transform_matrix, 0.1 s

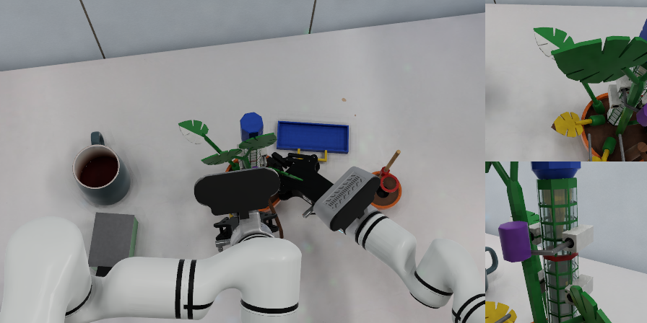R 461 -71 65, 73 57 -37, 62 -79 0, 5. L 348 -6 135, 48 3 -88, 6 -100 0, 14. Camera 102 23 1030, 35 -4 -94, -11 -99 0
right matrix: 0.289 0.617 0.732 0.461 0.232 -0.787 0.572 -0.071 0.929 0.005 -0.371 0.065; gripper: 0.005
left matrix: 0.878 0.059 0.475 0.348 0.052 -0.998 0.027 -0.006 0.476 0.001 -0.879 0.135; gripper: 0.014

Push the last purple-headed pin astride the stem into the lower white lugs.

right matrix: 0.290 0.617 0.732 0.461 0.232 -0.787 0.572 -0.071 0.929 0.004 -0.371 0.065; gripper: 0.000
left matrix: 0.860 0.075 0.505 0.350 0.072 -0.997 0.025 -0.027 0.505 0.015 -0.863 0.138; gripper: 0.000
